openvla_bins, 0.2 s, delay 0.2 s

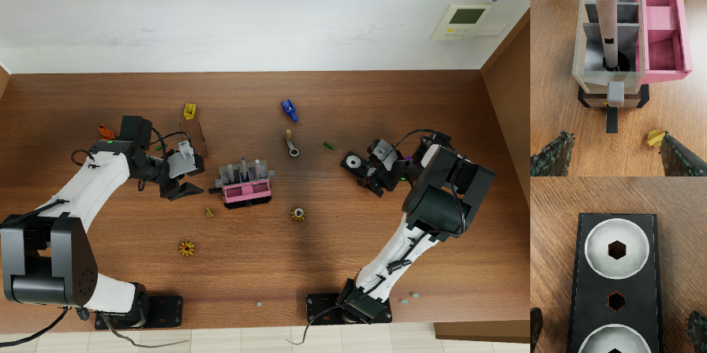R 305 -18 963, -53 -2 85, 59 -73 35, 93. L -168 9 820, 67 20 71, 18 89 -42, 58. Camera 878, 2 -43 -90

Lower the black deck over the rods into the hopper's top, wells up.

128 128 128 128 127 128 255 128 128 128 128 128 128 158
